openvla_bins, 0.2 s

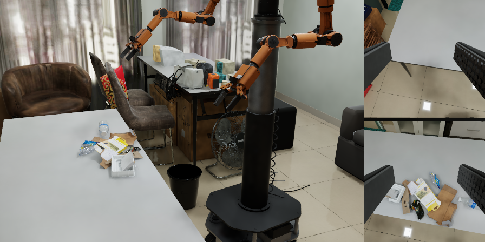R -302 -328 2049, -62 77 -13, -50 -27 82, 72. L 150 -51 1475, -61 78 -11, -49 -27 83, 72. Base. Camera 910, 0 -94 -34

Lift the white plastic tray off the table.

128 128 128 128 128 128 254 128 128 128 128 128 128 253 135 125 129
